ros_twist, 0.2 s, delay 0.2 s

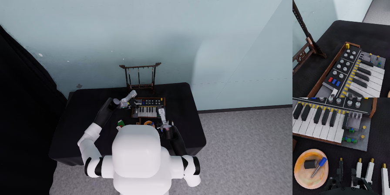R 400 -141 72, 62 11 -78, 18 -98 1, 23. L 567 54 125, 43 -65 -63, -87 -47 -12, 30. Camera -148 -30 1257, 57 1 -82, -1 -100 -1

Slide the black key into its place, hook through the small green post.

right_twist: {linear: {x: -0.003, y: 0.002, z: -0.006}, angular: {x: 0.02, y: 0.03, z: 0.00}}
right_gripper: {position: 0.023}
left_twist: {linear: {x: 0.001, y: -0.033, z: 0.002}, angular: {x: 0.06, y: 0.10, z: -0.09}}
left_gripper: {position: 0.030}
